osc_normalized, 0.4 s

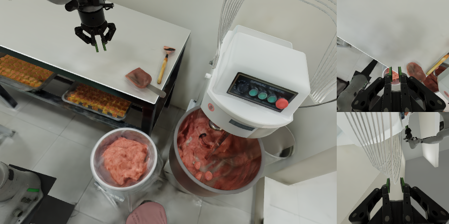R 527 -543 1190, 36 93 8, -89 32 32, 37. L 508 329 941, 10 -1 -99, 56 -82 6, 22. Camera -14 7 1423, 56 0 -83, 24 -96 16

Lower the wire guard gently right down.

[0.103, 0.170, 0.021, -0.008, 0.016, -0.001, 0.57, -0.196, -0.492, 0.157, -0.017, -0.183, -0.245, 0.51]
